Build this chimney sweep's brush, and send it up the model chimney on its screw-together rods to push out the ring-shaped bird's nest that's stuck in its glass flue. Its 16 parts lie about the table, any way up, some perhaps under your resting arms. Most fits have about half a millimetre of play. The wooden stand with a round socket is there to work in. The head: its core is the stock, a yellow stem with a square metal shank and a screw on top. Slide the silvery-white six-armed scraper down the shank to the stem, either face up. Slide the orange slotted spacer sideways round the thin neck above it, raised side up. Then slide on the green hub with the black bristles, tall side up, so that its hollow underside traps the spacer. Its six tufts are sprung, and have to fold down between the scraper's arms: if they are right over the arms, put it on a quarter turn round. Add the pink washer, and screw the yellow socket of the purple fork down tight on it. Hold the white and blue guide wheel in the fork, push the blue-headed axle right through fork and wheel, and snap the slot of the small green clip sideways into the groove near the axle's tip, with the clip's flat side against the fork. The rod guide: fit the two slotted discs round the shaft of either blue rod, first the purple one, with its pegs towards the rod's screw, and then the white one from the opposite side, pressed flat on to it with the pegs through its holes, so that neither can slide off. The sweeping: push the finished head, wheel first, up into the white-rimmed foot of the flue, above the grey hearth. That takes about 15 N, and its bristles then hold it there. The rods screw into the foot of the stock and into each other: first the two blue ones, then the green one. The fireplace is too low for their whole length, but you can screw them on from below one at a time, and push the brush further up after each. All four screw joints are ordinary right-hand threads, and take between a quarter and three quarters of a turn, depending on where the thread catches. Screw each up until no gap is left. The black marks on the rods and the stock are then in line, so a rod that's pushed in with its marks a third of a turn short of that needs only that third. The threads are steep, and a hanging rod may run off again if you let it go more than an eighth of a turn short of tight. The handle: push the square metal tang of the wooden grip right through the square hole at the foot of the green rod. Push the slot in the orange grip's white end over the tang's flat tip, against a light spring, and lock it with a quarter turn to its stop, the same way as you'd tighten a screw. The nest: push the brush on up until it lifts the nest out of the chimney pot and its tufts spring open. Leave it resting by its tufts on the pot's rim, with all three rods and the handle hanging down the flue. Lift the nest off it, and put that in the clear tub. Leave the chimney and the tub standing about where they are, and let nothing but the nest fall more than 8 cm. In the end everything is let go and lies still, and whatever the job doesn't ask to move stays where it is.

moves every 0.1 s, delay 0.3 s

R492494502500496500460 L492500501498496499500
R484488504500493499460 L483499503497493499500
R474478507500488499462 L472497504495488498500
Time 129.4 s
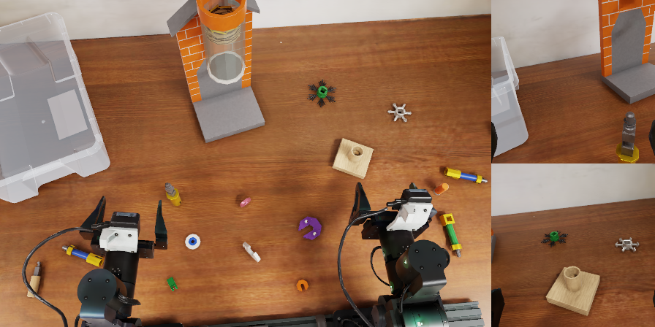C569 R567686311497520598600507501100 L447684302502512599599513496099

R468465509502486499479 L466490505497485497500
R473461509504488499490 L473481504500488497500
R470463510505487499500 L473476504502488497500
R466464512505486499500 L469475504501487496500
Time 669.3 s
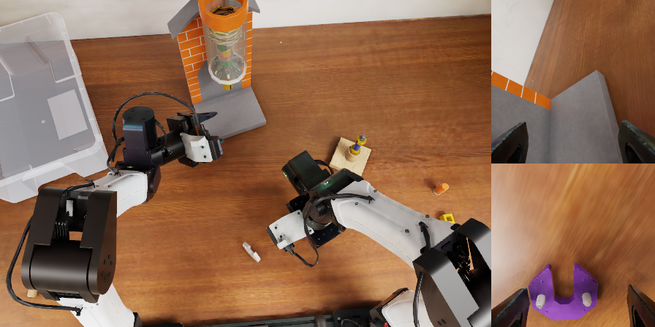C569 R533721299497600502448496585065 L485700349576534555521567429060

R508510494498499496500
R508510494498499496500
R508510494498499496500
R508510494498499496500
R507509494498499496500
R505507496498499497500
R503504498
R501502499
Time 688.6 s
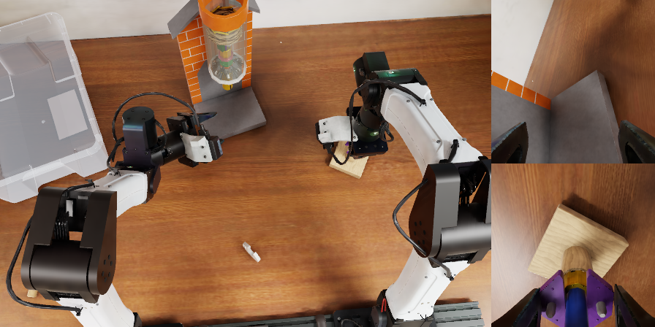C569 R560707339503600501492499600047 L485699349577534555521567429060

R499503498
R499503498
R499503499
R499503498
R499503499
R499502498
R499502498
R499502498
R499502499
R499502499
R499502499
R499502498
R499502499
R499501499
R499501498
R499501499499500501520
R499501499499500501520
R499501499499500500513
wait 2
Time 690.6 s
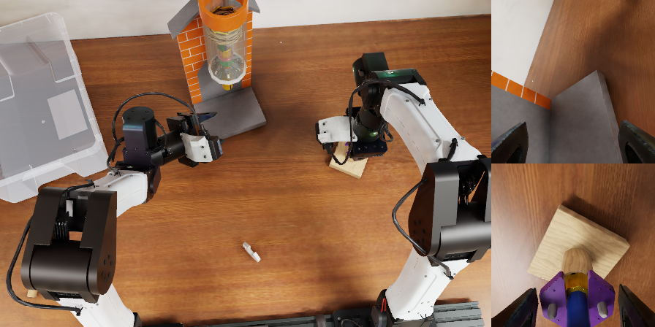C569 R560707339503600501492500600059 L485699349577534555521567429060

hold
hold
hold
hold
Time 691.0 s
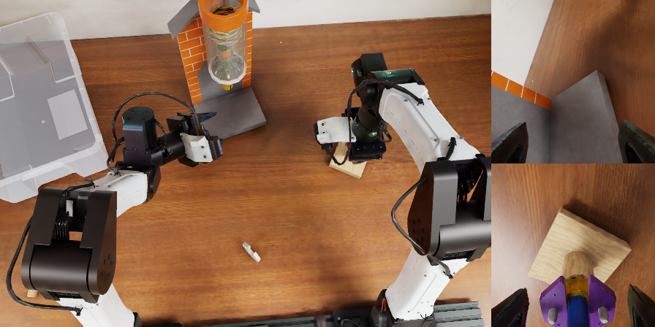C569 R559708339502600500492500600066 L485699349577534555521567429060

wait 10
R501487501
R500475501
R487464500502496504500
R474460498503493508500
R462471491502489512500
R454480489503488515500
R456486487503488515500
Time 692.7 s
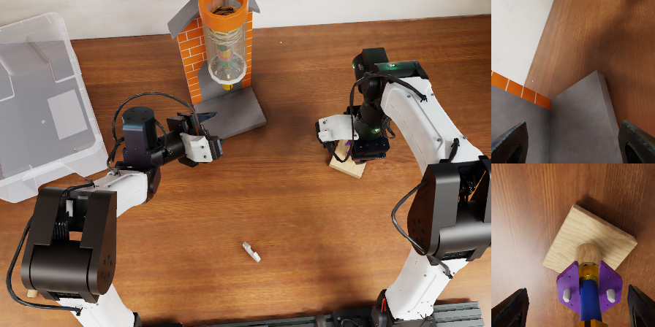C569 R559703337503600495491506599066 L485699349577534555521567429060

R457490481501487516500
R457494476499487516500
R459495477499487516500
R459495475499487516500
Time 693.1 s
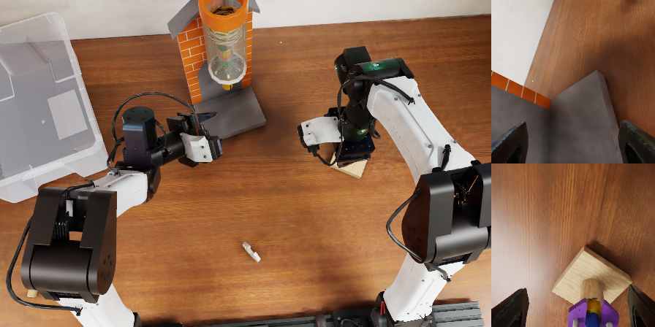C569 R547699333493599492481506598066 L485699349577534555521567429060

R459494473499487517500
R461492473500487516500
R462491472499487517500
R462491469499487518500
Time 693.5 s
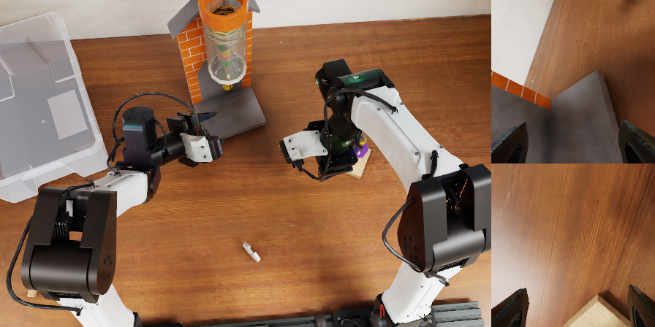C569 R535701325483597485469509595066 L485699349577534555521567429060

R464491470498488517500
R465490467498488517500
R465490466497487518500
R468489467497488518500
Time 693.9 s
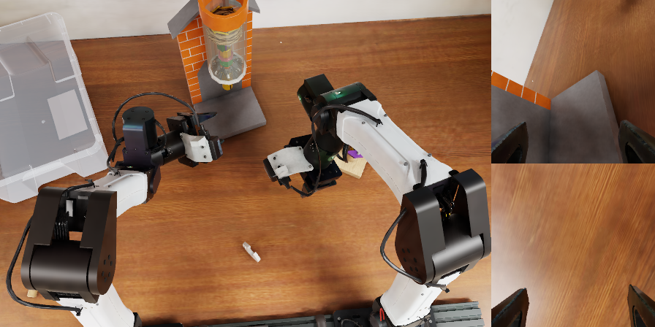C569 R525702316473594478457509590066 L485699349577534555521567429060

R469488465497488518500
R470488462497488519500
R472487464497489518500
R473488462496489518500
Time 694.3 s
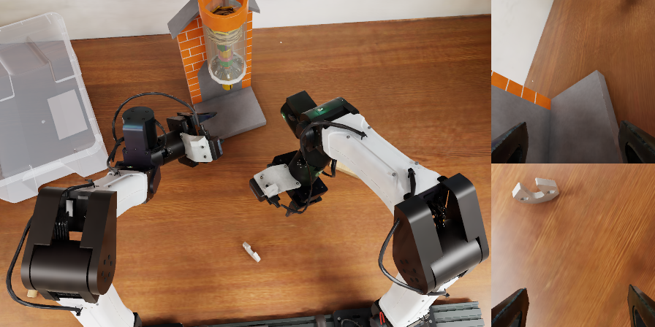C569 R516702306466588468447509584066 L485699349577534555521567429060

R475489463496489518500
R479489466496490517500
R483494473497492515500
R487499480498494513500
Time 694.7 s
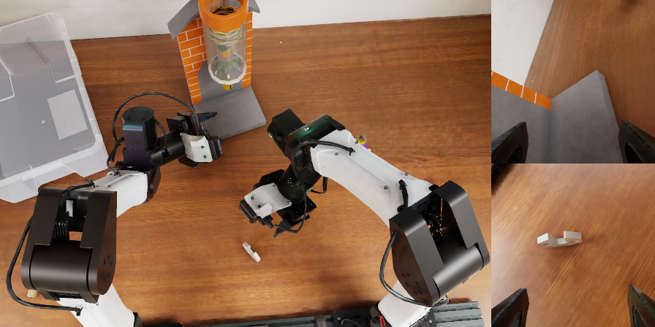C569 R509702295459582459437507577066 L485699349577534555521567429060

R490502483499495511500
R491502485499496510500
R493500488499497508500
R495500491499497507500
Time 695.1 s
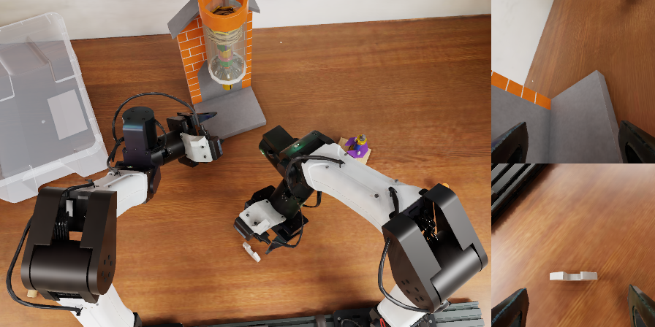C569 R505704287455575452431505572066 L485699349577534555521567429060

R496501494500498506500
R496504495500498506500
R497506494499498505500
R497507494499498504500
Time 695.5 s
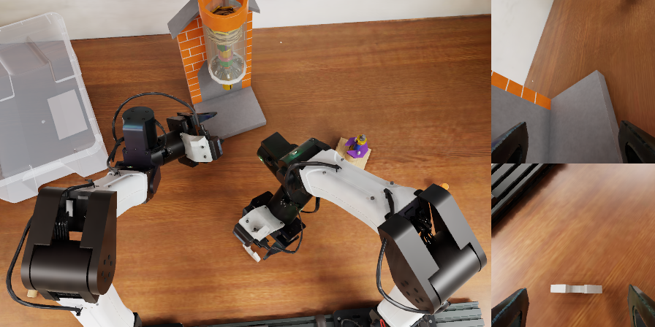C569 R504706285453574451430503571066 L485699349577534555521567429060

R498505494499498504500
R498502494499498504500
R498500494499498504500
R498500495499498504500
